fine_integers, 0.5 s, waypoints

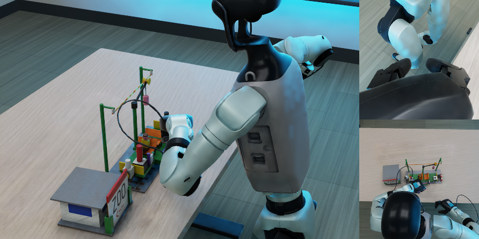R 66 -179 60, -39 53 -76, 80 60 1, 25, tips -11 65 126, -10 97 124, -47 42 56. L 198 -32 79, -18 -4 -98, 31 -95 -2, 21, tips 10 66 125, 11 94 129, 46 40 54. Camera -291 1056 861, 37 -79 -50, -91 -42 0
6607,-17944,6022,-11089,-22105,-4216,2451,-1090,6538,12595,-1024,9743,12373,-4689,4241,5569,19830,-3193,7933,30797,4915,-2927,2084,1031,6555,12542,1059,9411,12870,4573,3952,5433

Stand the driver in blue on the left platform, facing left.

6623,-17958,6006,-11094,-22106,-4219,3070,-1077,6621,12577,-1002,9663,12350,-4688,4242,5560,25168,-2212,11807,26183,15672,-2369,0,1031,6556,12541,1059,9411,12870,4572,3953,5420
